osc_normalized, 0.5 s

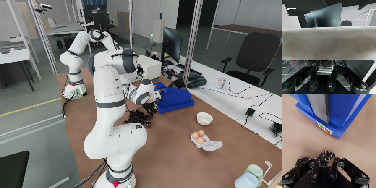R 429 -167 44, 25 13 -96, 46 -89 0, 44. L 755 479 86, 94 19 -30, 20 -98 0, 52. Camera -126 -927 853, 43 71 -55, 86 -52 0

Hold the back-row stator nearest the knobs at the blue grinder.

[-0.046, -0.003, -0.051, 0.000, 0.000, 0.000, 0.92, 0.045, 0.013, 0.000, 0.001, -0.006, 0.004, -0.19]
